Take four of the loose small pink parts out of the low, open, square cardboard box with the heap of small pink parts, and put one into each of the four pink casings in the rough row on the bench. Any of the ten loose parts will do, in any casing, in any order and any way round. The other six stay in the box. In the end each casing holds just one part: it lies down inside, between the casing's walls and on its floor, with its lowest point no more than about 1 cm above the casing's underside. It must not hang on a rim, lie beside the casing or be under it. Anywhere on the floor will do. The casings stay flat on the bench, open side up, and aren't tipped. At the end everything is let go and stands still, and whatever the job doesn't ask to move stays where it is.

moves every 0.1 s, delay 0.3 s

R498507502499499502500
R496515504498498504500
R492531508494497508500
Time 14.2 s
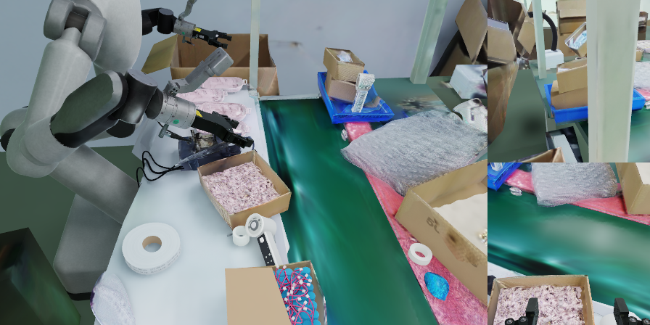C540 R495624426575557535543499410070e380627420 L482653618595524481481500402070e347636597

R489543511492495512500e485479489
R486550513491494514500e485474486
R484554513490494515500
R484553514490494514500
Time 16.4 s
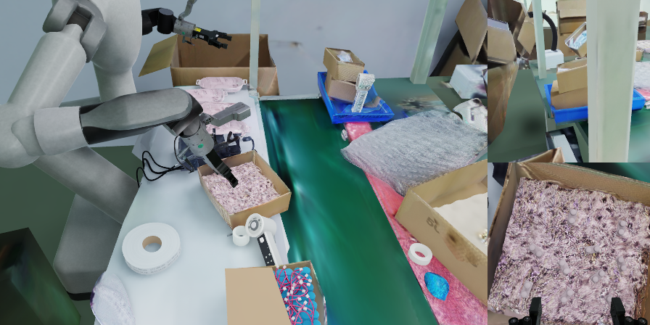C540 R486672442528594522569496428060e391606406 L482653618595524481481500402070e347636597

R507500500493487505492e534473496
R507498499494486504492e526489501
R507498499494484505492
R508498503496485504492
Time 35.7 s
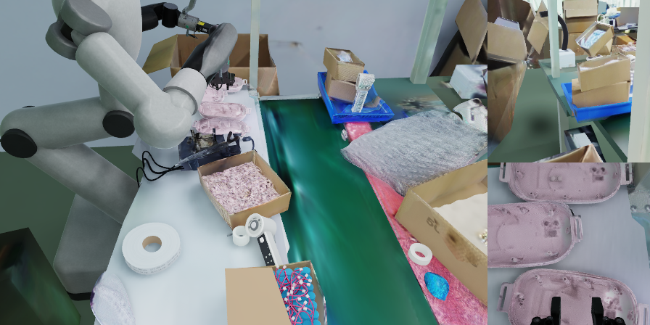C540 R478662544499584554600500501028e450615436 L484653635595524481481500402070e353637607

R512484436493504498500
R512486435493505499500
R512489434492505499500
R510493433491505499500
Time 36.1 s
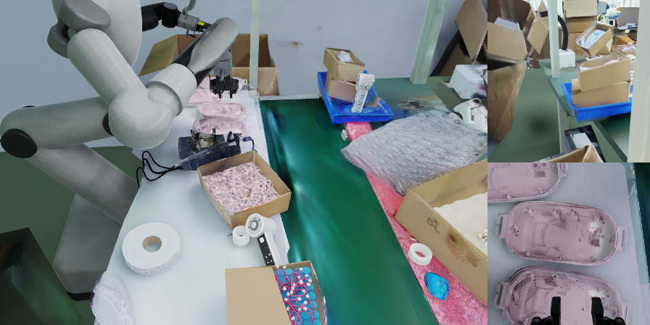C540 R482655519502589546600499497028e443603420 L484653635595524481481500402070e353637607

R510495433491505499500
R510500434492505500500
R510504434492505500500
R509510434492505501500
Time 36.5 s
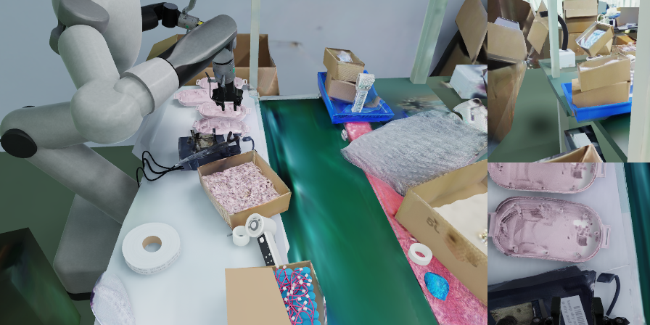C540 R485652493505594535600497492028e432593410 L484653635595524481481500402070e353637607

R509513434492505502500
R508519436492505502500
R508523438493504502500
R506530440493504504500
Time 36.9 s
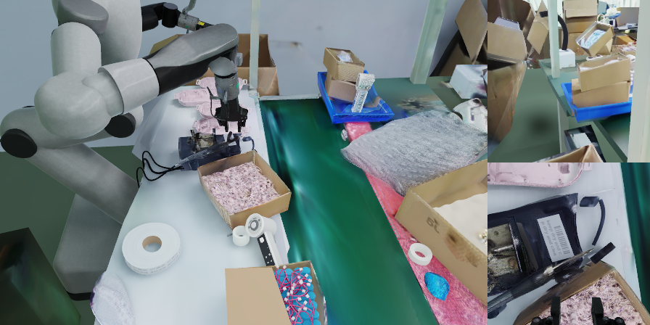C540 R489655467506597524599497487028e422587405 L484653635595524481481500402070e353637607

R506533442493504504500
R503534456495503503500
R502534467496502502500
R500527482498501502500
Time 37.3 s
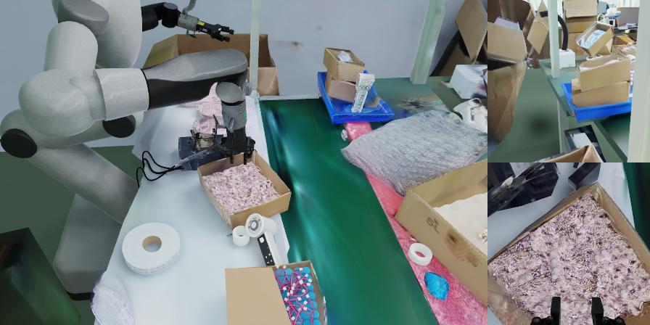C540 R493666443504599514598498483028e419587403 L484653635595524481481500402070e353637607

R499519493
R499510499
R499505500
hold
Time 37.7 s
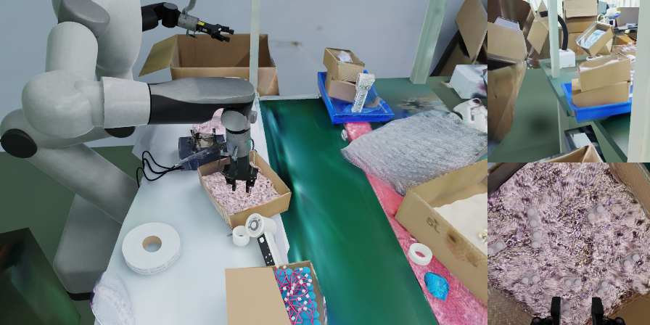C540 R494676434503599510598499481028e419588404 L484653635595524481481500402070e353637607

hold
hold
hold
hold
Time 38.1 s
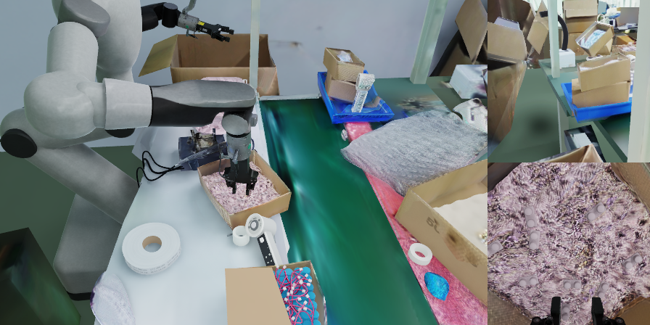C540 R494677434502599511598500481028e420589404 L484653635595524481481500402070e353637607

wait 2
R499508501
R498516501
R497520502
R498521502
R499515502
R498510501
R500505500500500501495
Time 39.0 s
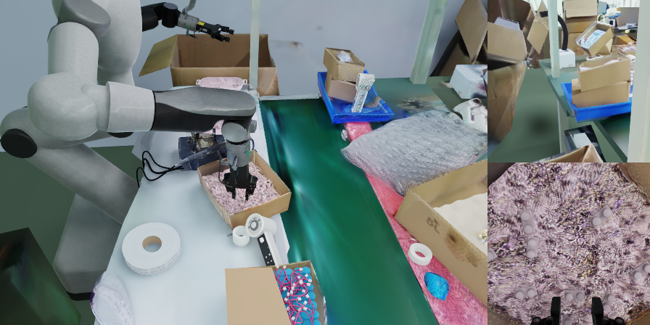C540 R493685435503599511598499481028e421590405 L484653635595524481481500402070e353637607

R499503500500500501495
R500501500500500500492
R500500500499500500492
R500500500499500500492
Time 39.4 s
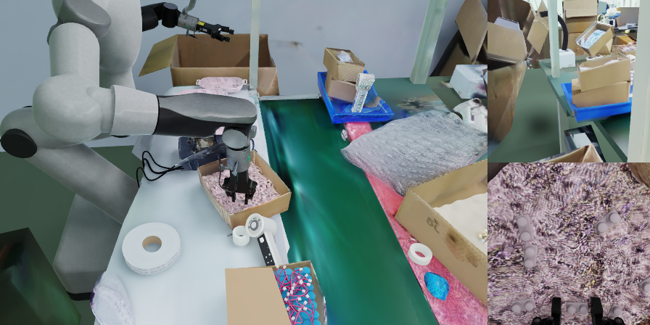C540 R493687435502599511598500481024e422591405 L484653635595524481481500402070e353637607

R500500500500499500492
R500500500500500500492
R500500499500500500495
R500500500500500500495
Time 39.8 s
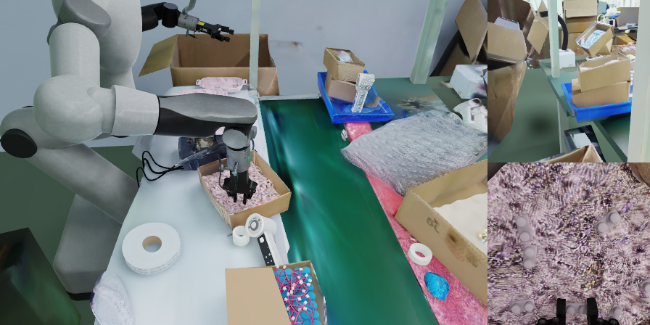C540 R493687435502599510598500481019e422591405 L484652635595524481481500402070e353637607

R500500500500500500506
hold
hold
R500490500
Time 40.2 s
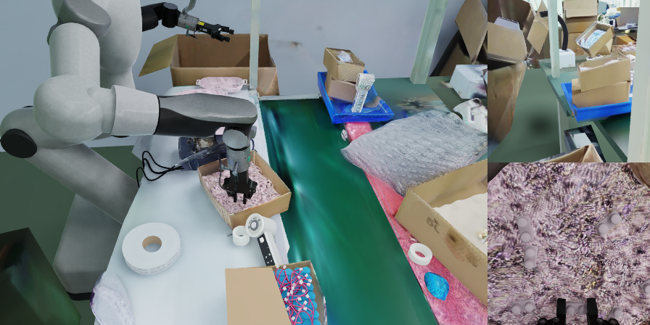C540 R493687435502599510598500481018e422591405 L484652635595524481481500402070e353637607

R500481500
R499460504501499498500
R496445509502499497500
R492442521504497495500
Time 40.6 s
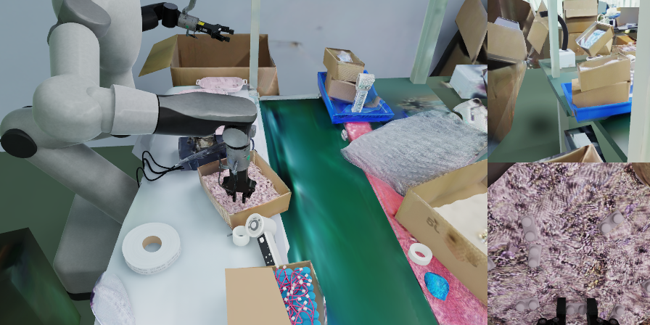C540 R492684436501599510598501481018e420590404 L484652635595524481481500402070e353637607

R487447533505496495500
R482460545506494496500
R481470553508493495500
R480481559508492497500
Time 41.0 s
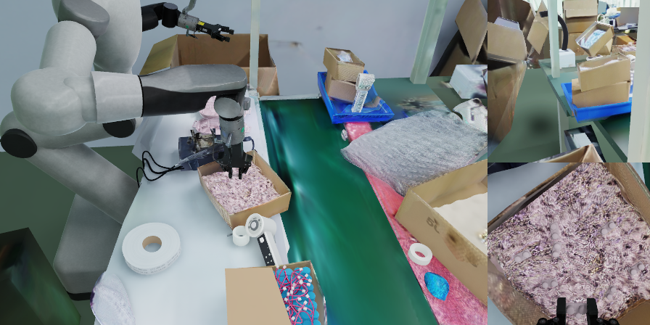C540 R488663444504599516599498484018e415585402 L484652635595524481481500402070e353637607

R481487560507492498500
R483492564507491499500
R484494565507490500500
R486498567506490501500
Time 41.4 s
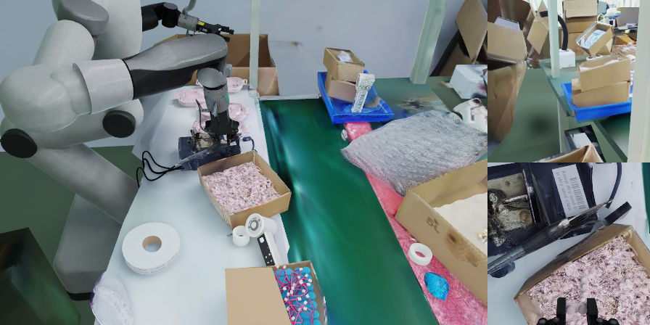C540 R480655467506596526600495493018e415584402 L484652635595524481481500402070e353637607

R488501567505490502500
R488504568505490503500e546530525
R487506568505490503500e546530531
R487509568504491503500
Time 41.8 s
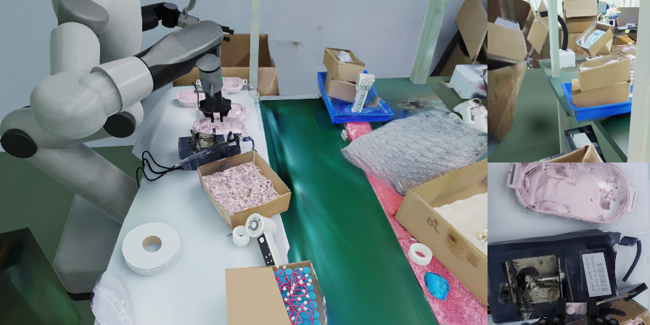C540 R474654495500594535600497507019e429592409 L484652635595524481481500402070e353637607

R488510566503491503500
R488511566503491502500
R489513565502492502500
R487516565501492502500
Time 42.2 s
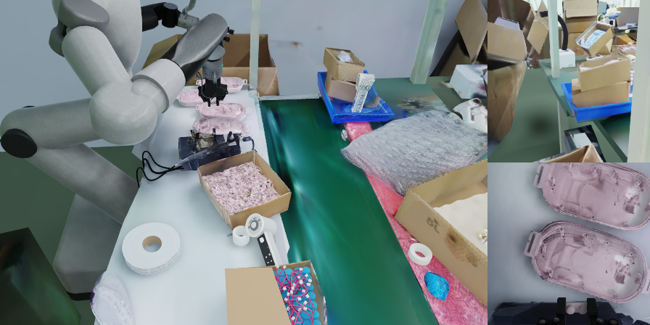C540 R470657518492592538598501517019e444601421 L484652635595524481481500402070e353637607

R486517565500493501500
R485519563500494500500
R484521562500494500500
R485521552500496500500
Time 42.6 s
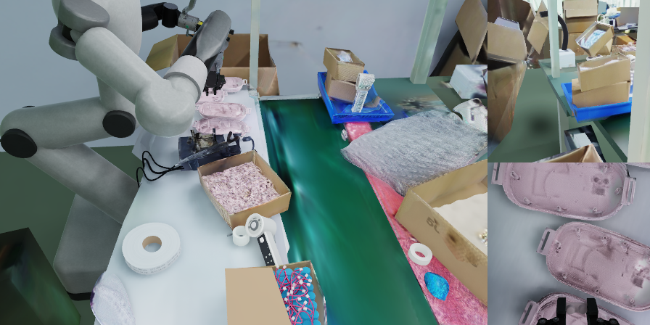C540 R466664547487591538596502528019e457610444 L484652635595524481481500402070e353637607

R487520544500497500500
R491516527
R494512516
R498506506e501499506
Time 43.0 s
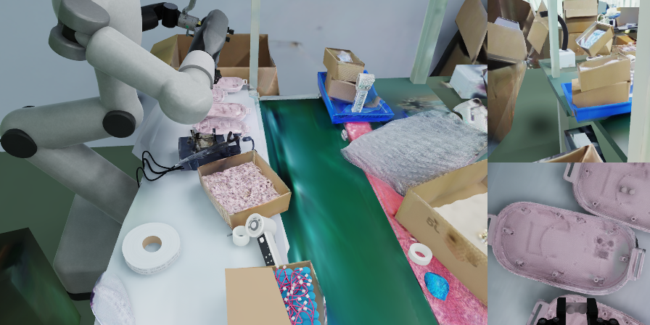C540 R461672564486592537595502532019e461615460 L484652635595524481481500402070e353637607

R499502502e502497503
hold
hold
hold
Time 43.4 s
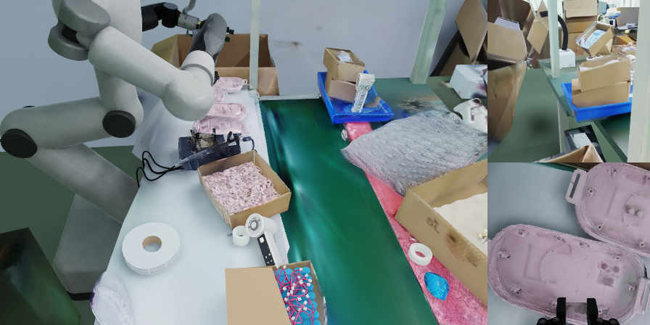C540 R459675568485592537594502533019e461617465 L484652635595524481481500402070e353637607

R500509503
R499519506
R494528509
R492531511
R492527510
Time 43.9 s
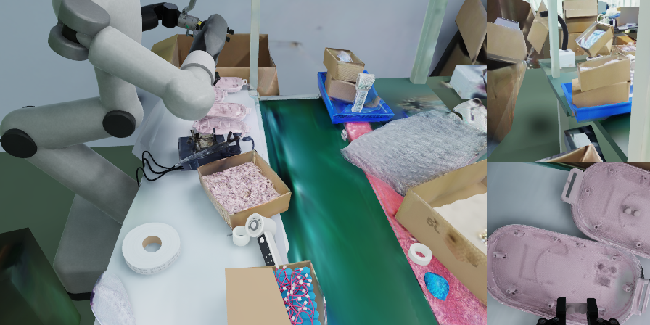C540 R460678569486592538594501533019e461618467 L484652635595524481481500402070e353637607

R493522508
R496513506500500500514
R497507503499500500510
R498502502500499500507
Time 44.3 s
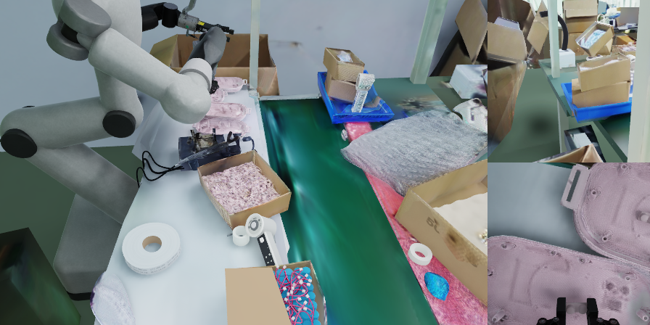C540 R458688573486592537594501533019e458622470 L484653635595524481481500402070e353637607

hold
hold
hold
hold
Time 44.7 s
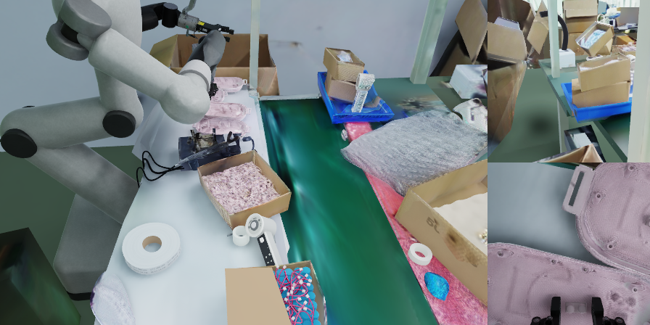C540 R457690574485592537594502533028e458623471 L484653635595524481481500402070e353637607

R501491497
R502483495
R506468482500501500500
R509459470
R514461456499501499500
